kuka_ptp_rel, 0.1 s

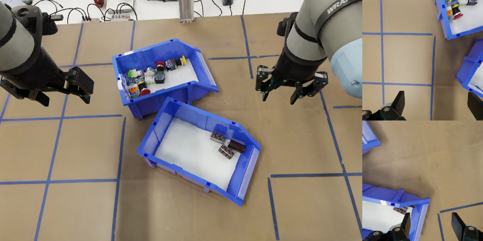R joints 92 -92 101 -97 -90 14, 453 -222 262, -6 -1 -100, -21 -98 2, 62. L joints -88 -78 -100 -88 91 1, 425 258 337, 5 1 -100, 3 -100 0, 88. Camera 176 -7 766, 41 4 -91, -2 -100 -5

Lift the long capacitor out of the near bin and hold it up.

R: PTP_REL {A1 2.71, A2 -1.03, A3 4.07, A4 -4.67, A5 -1.05, A6 5.14}
R: GRIP(62.6)
